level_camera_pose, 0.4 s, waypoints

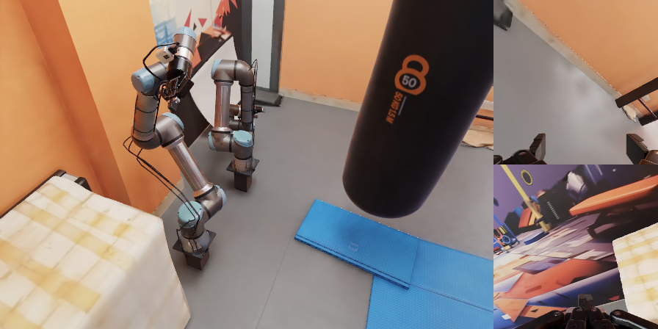R -222 516 836, -4 33 -94, -85 49 21, 0. L 105 1260 1949, 83 39 39, 54 -76 -37, 88. Camera 1570, 0 67 75, 100 0 0
R445629459496533406415549521000 L526815737583539539554424463088

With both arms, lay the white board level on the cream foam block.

L476819736558539571561421493088
